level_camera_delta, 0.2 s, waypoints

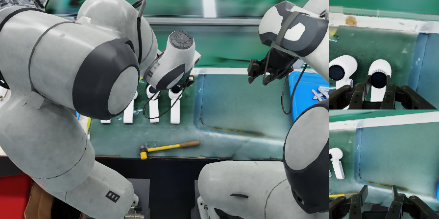R 319 676 470, -17 98 1, 98 17 -2, 53. L 34 821 537, 0 98 18, 100 -1 6, 36. Camera 907, -1 88 47, 100 2 0

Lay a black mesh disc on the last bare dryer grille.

R500500500500500500501 L498506502500500500464
